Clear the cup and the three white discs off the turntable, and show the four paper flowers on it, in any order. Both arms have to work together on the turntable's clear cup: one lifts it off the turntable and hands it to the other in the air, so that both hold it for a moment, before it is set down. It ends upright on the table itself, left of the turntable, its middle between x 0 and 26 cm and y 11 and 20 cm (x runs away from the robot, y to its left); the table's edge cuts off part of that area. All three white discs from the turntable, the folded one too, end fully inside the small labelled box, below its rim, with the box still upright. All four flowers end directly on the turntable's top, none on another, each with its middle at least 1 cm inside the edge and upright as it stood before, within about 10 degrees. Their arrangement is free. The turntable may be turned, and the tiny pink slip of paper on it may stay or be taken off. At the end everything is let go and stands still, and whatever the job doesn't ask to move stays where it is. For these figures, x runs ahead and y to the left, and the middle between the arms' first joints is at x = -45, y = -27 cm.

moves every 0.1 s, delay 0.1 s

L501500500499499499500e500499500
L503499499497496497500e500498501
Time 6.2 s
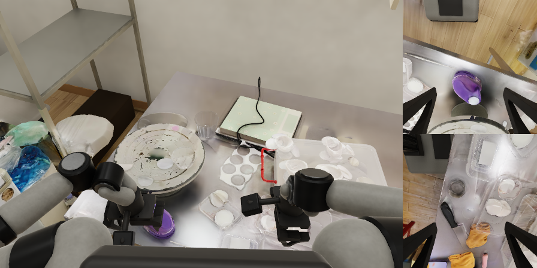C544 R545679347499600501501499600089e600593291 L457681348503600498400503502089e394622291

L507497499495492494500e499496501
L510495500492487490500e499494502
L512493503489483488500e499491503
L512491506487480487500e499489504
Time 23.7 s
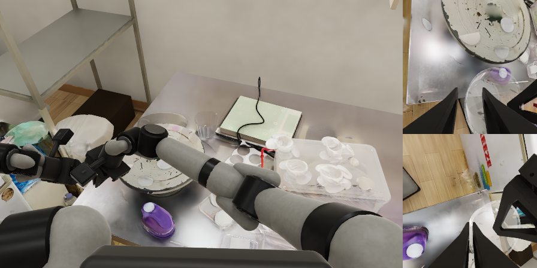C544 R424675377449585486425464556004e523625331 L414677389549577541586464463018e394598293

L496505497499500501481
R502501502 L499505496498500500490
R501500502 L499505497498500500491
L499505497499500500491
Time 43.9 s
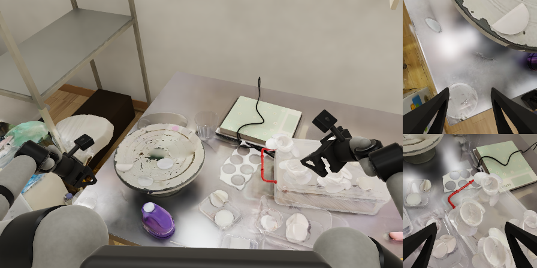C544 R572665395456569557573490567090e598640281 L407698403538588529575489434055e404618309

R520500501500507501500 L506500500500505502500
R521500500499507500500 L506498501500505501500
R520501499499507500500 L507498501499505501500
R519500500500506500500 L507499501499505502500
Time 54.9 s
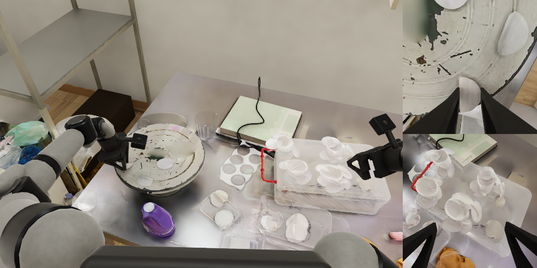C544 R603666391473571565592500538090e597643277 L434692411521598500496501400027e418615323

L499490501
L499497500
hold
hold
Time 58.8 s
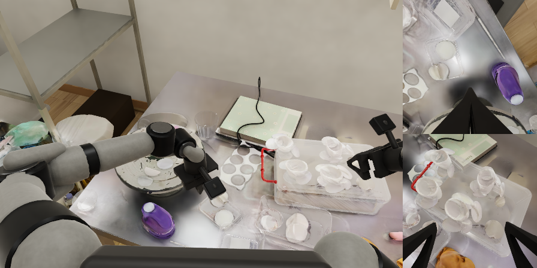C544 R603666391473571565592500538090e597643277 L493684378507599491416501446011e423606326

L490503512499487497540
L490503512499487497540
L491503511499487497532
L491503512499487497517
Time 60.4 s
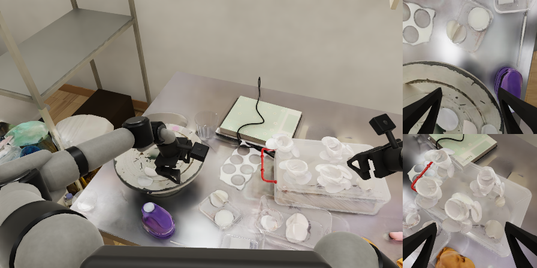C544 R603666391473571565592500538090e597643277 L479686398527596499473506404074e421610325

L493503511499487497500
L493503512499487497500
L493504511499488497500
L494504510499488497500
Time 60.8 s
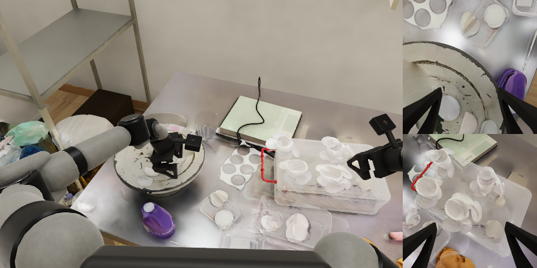C544 R603666391473571565592500538090e597643277 L476687403530595502490506401074e421612325

L497503506499492498500
L498502505499493498500
L498502507499492498500
L496502508499492498500
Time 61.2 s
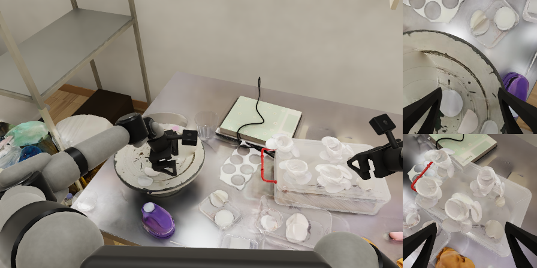C544 R603666391473571565592500538090e597643277 L474687406532594505502505400074e421613325

L496503506499493498500
L497503506499493498500
L497503506499493498500
L498502505500494499500
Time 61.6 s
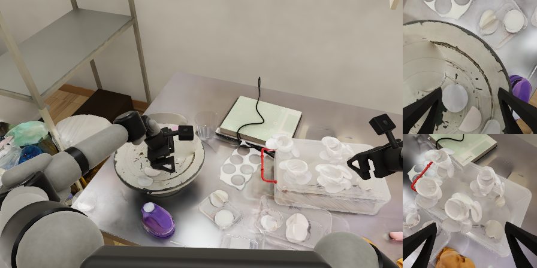C544 R603666391473571565592500538090e597643277 L472687409534594507512503401074e422614326

L498502504500494499500
L499502504499495499500
L499502504499495499500
L499502503499496498500
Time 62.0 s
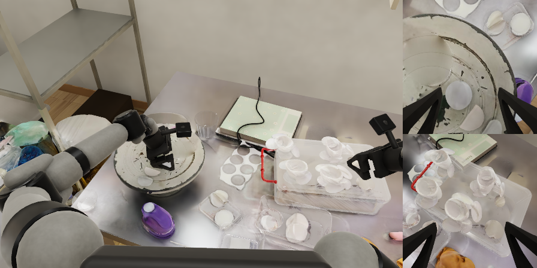C544 R603666391473571565592500538090e597643277 L471687411534593509519503402074e423615326

L499502504500496498500
L498503503500496499500
L499502503499496499500
L499502503499495499500
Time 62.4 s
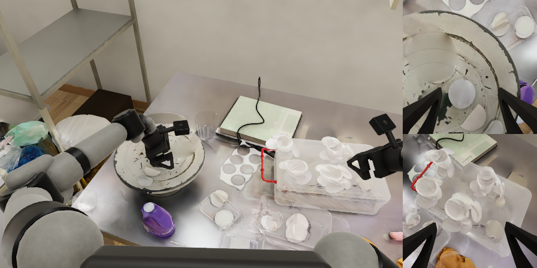C544 R603666391473571565592500538090e597643277 L470688412536593511523502403074e423616327

L498501504499495499500
L499502503500496499500
L499502503500495499500
L499503503499495499500
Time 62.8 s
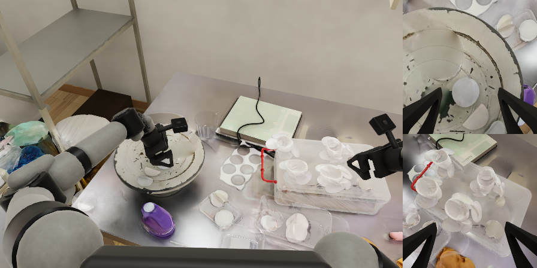C544 R603666391473571565592500538090e597643277 L468688414536593513530502405074e424616327

L500502502499497499500
L501502500
hold
hold
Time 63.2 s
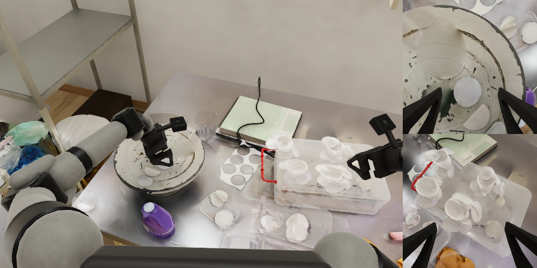C544 R603666391473571565592500538090e597643277 L468688414536592513532501405074e424617327

hold
hold
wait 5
L501503501500500500495
L501506501500500500495
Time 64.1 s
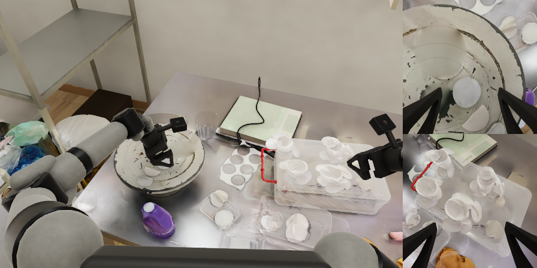C544 R603666391473571565592500538090e597643277 L469688415536592513533501405073e425617327

L500508500500501500495
L498508500
L498507501
L499506501
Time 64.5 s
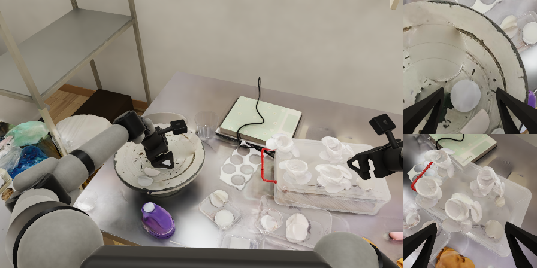C544 R603666391473571565592500538090e597643277 L469691414536592512533500406069e425619327

L500505501
L499505502
L499505502
L499505501
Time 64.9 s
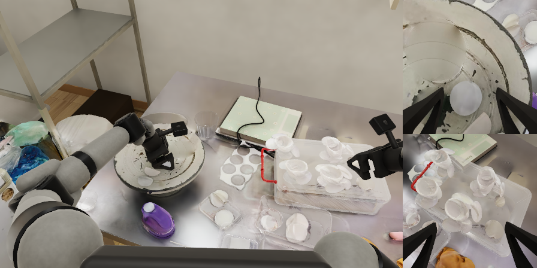C544 R603666391473571565592500538090e597643277 L469693415537592512533500406069e426620328

L500505501
L499505501
L499503501
L499503501
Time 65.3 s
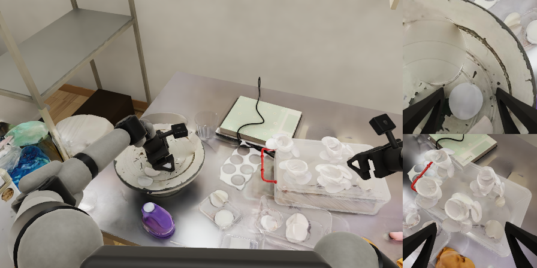C544 R603666391473571565592500538090e597643277 L469695414537592512533499405069e427620328

L499503501
L499504501
L499504501
L499503501
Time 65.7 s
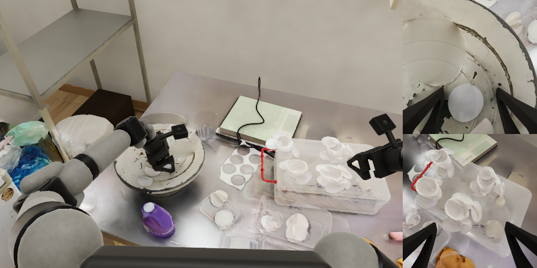C544 R603666391473571565592500538090e597643277 L469696415537592512533500406069e427621328

L499504500
L499504499
L498504499
L498504498
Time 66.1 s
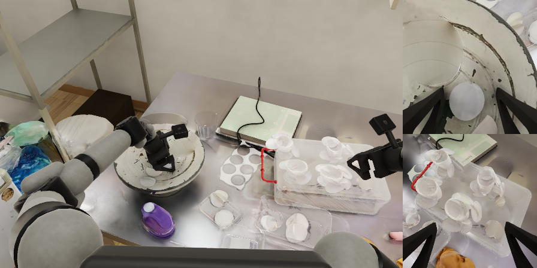C544 R603666391473571565592500538090e597643277 L469696415537592513533500405069e427621328

L499504498
L498504498
L498504498
L498504498
L498504498
L498504498
L498503498
L498503499
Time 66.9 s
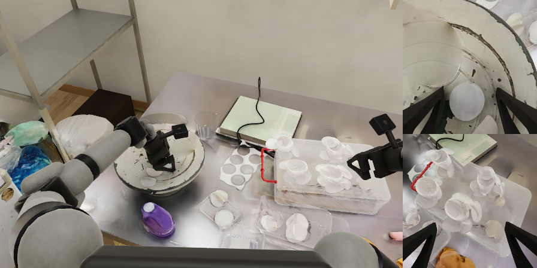C544 R603666391473571565592500538090e597643277 L469696415537592513532500405069e427621328

L499502499
L498502499
L497498499
L498493499
L497494499
L494495499
L496496498
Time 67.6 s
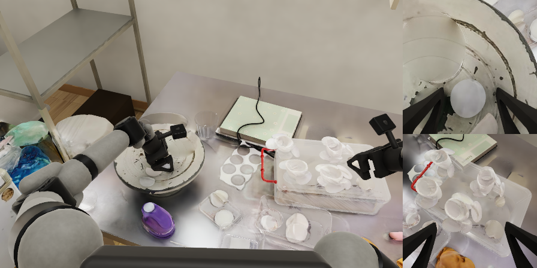C544 R603666391473571565592500538090e597643277 L467696415536592513533501406069e426621327

L498496499
L501498500
L502500500
hold
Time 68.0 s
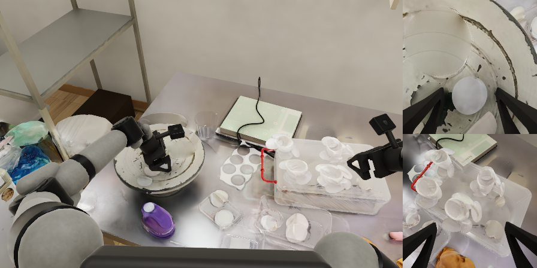C544 R603666391473571565592499538090e597643277 L466696415536592513533501406069e426621327

L503500500
L504501500
L504502500
L503503499
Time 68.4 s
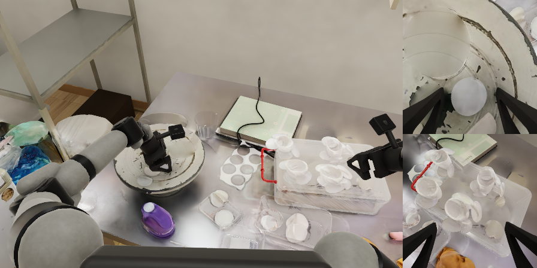C544 R603666391473571565592500538090e597643277 L467696415536592513533501406069e426621327

L502503499
L501502499
L501503498
L500503498
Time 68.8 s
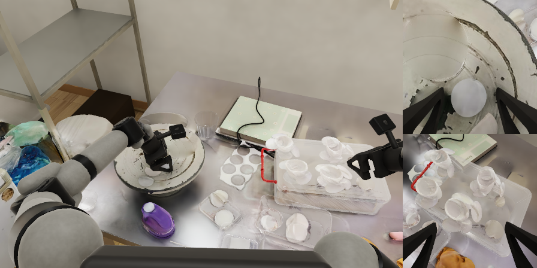C544 R603666391473571565592500538090e597643277 L467696415537592513532501405069e426621327

L500503498
L500503498
L500503498
L500502498
L500503498
L500502498
L500502498
L500502498
L501502498
L501502498
L501502498
L501502498500500500495
L501502498500500500495
L500502499500500500491
L498502499500500500491
L497502499500499501491
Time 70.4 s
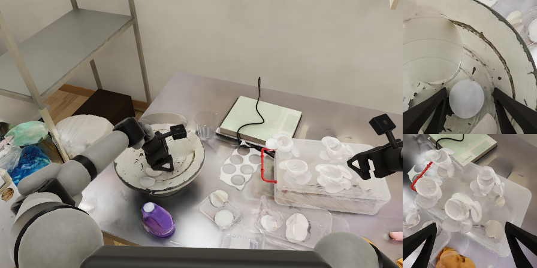C544 R603666391473571565592499538090e597643277 L469696415538592513532500405057e426621327

L495502500500499501491
L495502501500499501491
L495502501500499502491
L495500500500499502491
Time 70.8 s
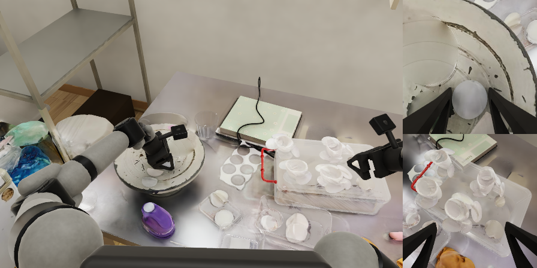C544 R603666391473571565592500538090e597643277 L469696414538591513531500405046e426621327

L495500500500499501491
L495500500500499501491
L495500500500499501495
L495500500500499501495
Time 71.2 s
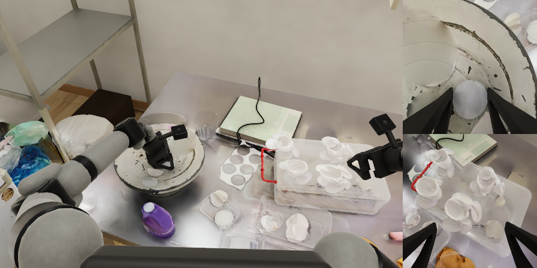C544 R603666391473571565592500538090e597643277 L469696414538592513532500405045e426621327

L495496500500499501495
L495492500500499501506
L496486501
L498481503
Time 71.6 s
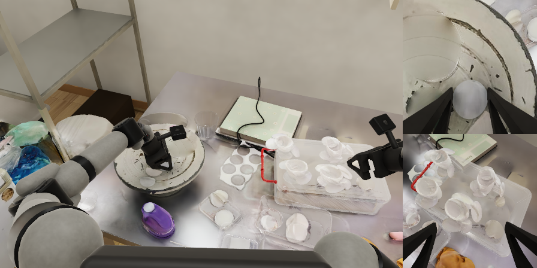C544 R603666391473571565592500538090e597643277 L467696414537592513533500406045e425621327

L500478503
L503477504
L503482505
L502489504
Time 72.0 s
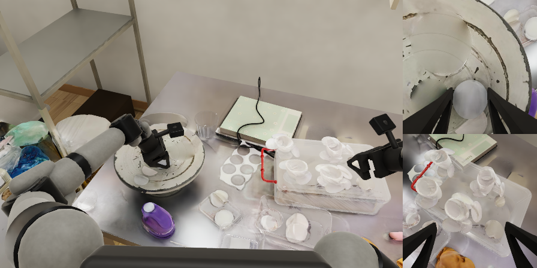C544 R603666391473571565592500538090e597643277 L466692413536592513534500406045e424619326

L503492503
L503492503
L503492503
L503492503
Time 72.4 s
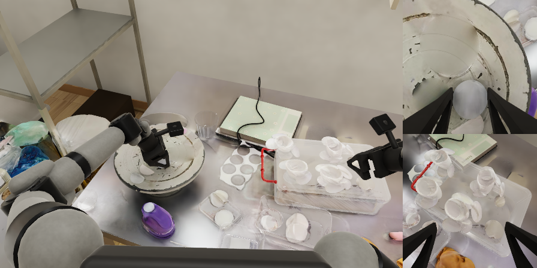C544 R603666391473571565592500538090e597643277 L466692413536592513534500406045e424618326

L503492503
L502493503
L502495502
L502497501
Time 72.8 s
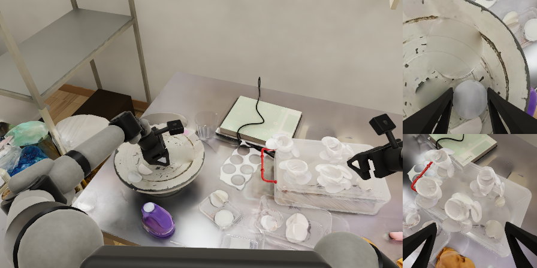C544 R603666391473571565592499538090e597643277 L466691414536592513533500406045e424618326

L501498501
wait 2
L508497498502506502500e499497500
L526491489507521505500e496490498
L547486473511538508500e492483495
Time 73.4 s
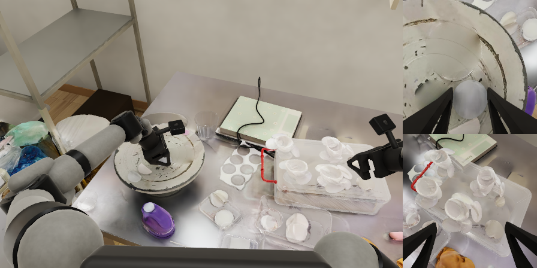C544 R603666391473571565592499538090e597643277 L471690411535593512522504402045e423616326

L554487456511545508500e490479493
L544492449508541506500e490480492
L523498461504527504500e492486494
L505499485502510502500e496493497
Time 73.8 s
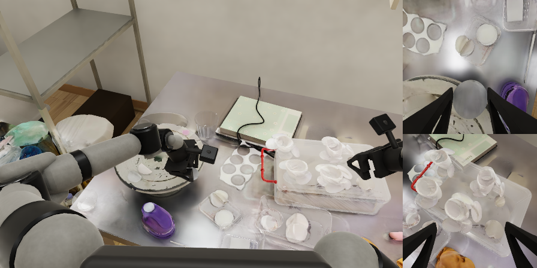C544 R603666391473571565592500538090e597643277 L491686391533594503466515407045e420610324

L497499500
L496500502
L498501501
L498501501
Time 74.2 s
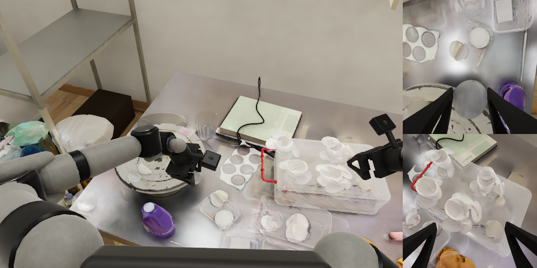C544 R603666391473571565592499538090e597643277 L490686391532595503465515408045e421609324

L498501501
L498501501
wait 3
L506503498501504501500e503501502
L523512490501513502500e512503508
L546523479502525503500e526505516
L564530466503536504500e538506521
L568532457503543506500e547505522
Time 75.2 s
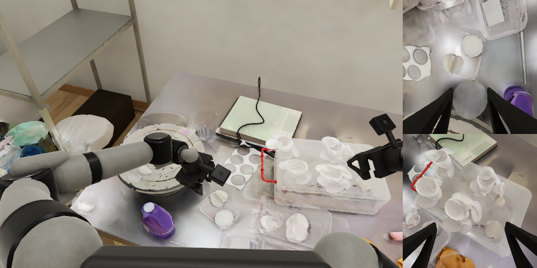C544 R603666391473571565592500538090e597643277 L503696382526596496436514424045e429610328

L561530453504546508500e551502521
L548528454504546509500e552499517
L534523460504542509500e547498512
L520516473504533509500e538497507
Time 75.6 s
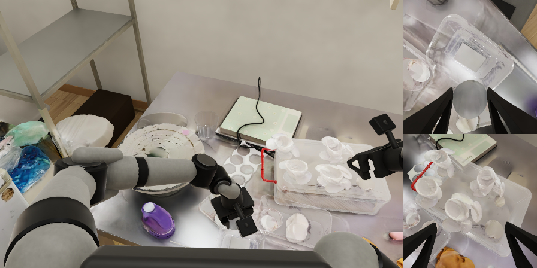C544 R603666391473571565592500538090e597643277 L520709362507599489402505479045e446611334

L512508485503520506500e525497504
L506502496502508502500e511498502
L501500502
L500500502
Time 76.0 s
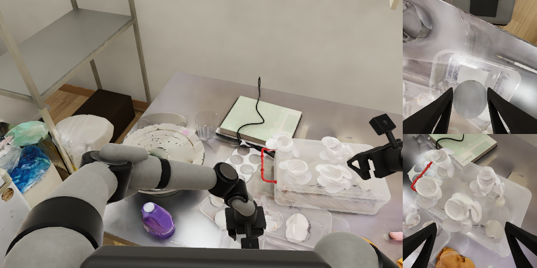C544 R603666391473571565592499538090e597643277 L523711358501600492400501497045e454610335

hold
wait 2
L500506501
L500512501
L500515499
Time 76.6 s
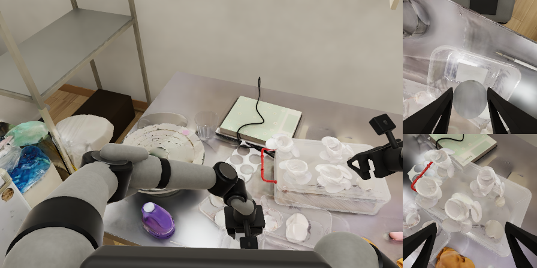C544 R603666391473571565592499538090e597643277 L522713360500600494400500497045e455611335

L502517495
L503517495
L502516497
L503514496
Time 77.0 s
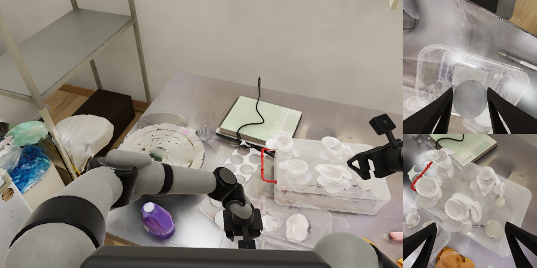C544 R603666391473571565592499538090e597643277 L522719360500600493400500497045e456615335

L503513496
L503513496
L502509496499501500514
L502504496499501500508
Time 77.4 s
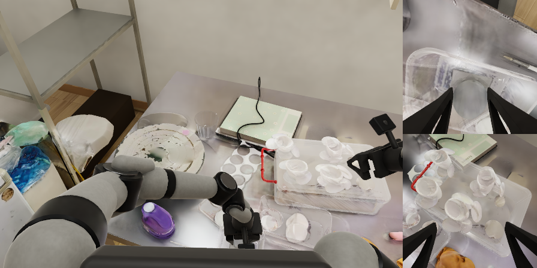C544 R603666391473571565592499538090e597643277 L522723359500600493400500497049e458618334

L503501498
L502501498
L502501498
L502501498
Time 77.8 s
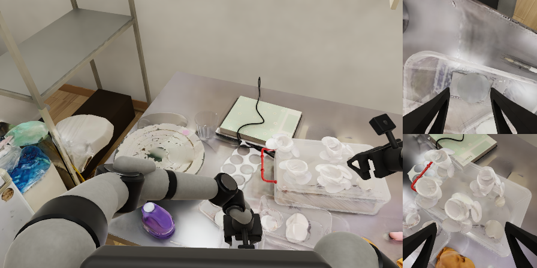C544 R603666391473571565592499538090e597643277 L522723359500600493400500498053e458617334

L502495498
L502489498
L501485499
L499483501
L499484501
L500485501
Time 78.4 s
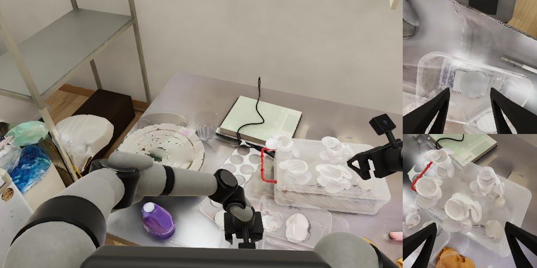C544 R603666391473571565592499538090e597643277 L522717358500600492400500499053e456614335

L500485500
L500485501
L500487501
L500493501
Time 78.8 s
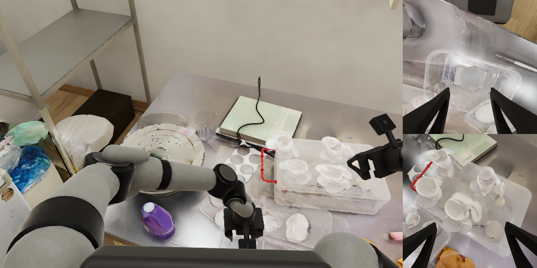C544 R603666391473571565592499538090e597643277 L522712358500600492400500499053e455611335

L501497501
hold
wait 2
L501499501
hold
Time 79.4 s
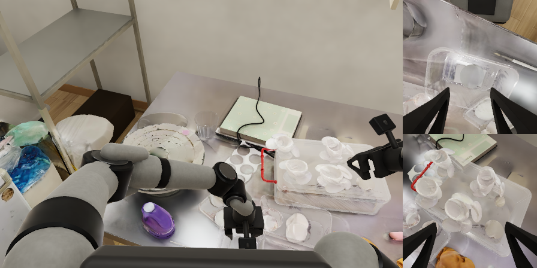C544 R603666391473571565592499538090e597643277 L522712358500600492400500499053e454610335

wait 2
L497496503500497500500e496497500
L487487511501490500500e487489499
L473475521503482501500e476478496
L460464530505475503500e468467493
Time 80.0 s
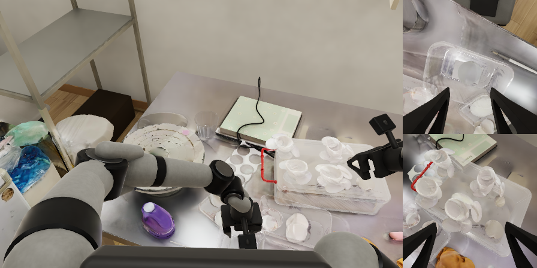C544 R603666391473571565592499538090e597643277 L518707362501600493401500485053e449605334

L452456530506471503500e464461488
L451452524506470503500e464459484
L454453516505472503500e468462481
L463460510503478502500e476470482
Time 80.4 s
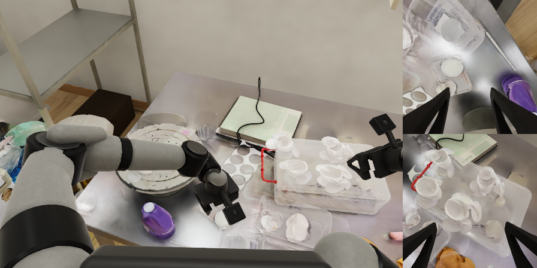C544 R603666391473571565592499538090e597643277 L500689372499600500416499445053e437593330

L477474504502487501500e485481488
L490490502501495501500e494492495
L499498499
L501500498
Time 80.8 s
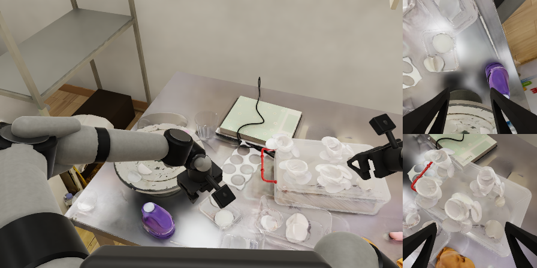C544 R603666391473571565592499538090e597643277 L494683373497600502423499436053e432586326

L502500498
L502501499
L501500499
L502500499
L501500499
L501500499
hold
L502501499
L502500499
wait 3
L497502503500497500500e500501500
L487504514501488501500e501502501
L472508527502477502500e502505502
L456510537503467504500e502507503
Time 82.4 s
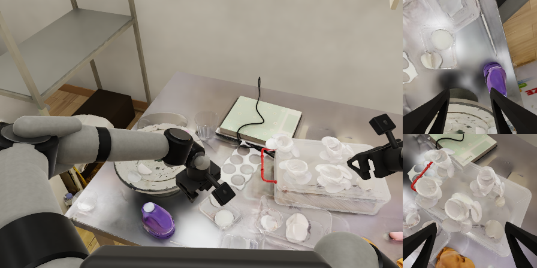C544 R603666391473571565592499538090e597643277 L489683378495600502435499424053e432587327

L445512537504462505500e502508504
L439513530503461506500e503509504
L438511521502462507500e503510504
L443509513502465507500e502509504
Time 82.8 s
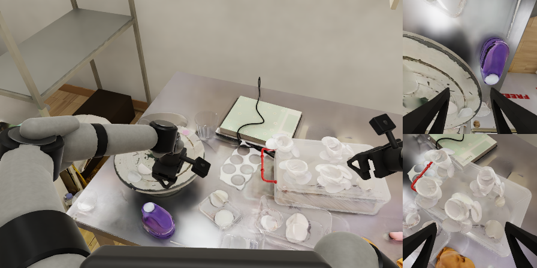C544 R603666391473571565592499538090e597643277 L464687392485599502486499401053e433589328

L456507505501473506500e502508503
L474505501500484504500e502505502
L491503501501494501500e501503501
L501502501
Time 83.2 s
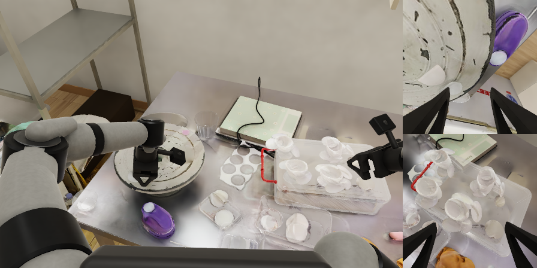C544 R603666391473571565592499538090e597643277 L452689394479598498513501401053e434591329

hold
hold
hold
hold
